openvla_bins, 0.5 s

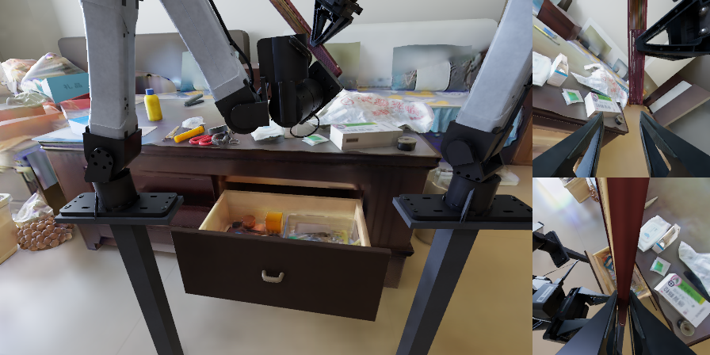R 110 -296 570, -45 65 60, 59 -28 75, 16. L 116 -188 549, 46 -45 77, 59 -49 -64, 48. Camera 801, -3 -89 -45

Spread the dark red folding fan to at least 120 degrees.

128 128 128 128 128 128 0 138 127 121 132 129 123 126
